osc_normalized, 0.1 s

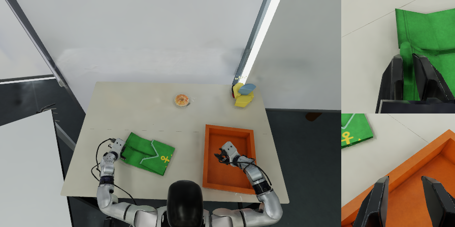R 322 -173 172, 56 58 -58, 72 -70 -1, 36. L 375 334 70, 76 -21 -62, -40 -90 -19, 12. Camera -82 47 1122, 55 2 -84, 5 -100 0

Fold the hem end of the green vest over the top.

[0.000, 0.000, 0.000, 0.000, 0.000, 0.000, 0.12, -0.030, -0.080, 0.116, 0.008, -0.018, 0.002, 1.00]
